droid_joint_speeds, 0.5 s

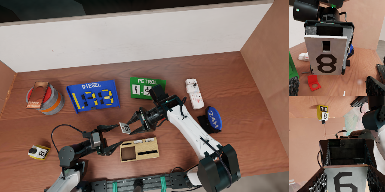R joints 21 91 70 -58 -68 103, 226 2 232, -26 89 -38, -96 -27 1, 44. L joints -13 62 8 69 63 -17, 203 57 238, 25 -96 10, -97 -24 5, 70. Camera 49 -50 878, 45 -3 -89, -10 -99 -2

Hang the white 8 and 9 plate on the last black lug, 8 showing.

[0.00, 0.00, 0.00, 0.00, 0.00, 0.00, 0.66, -0.15, 0.07, 0.03, 0.00, -0.15, 0.05, 0.27]
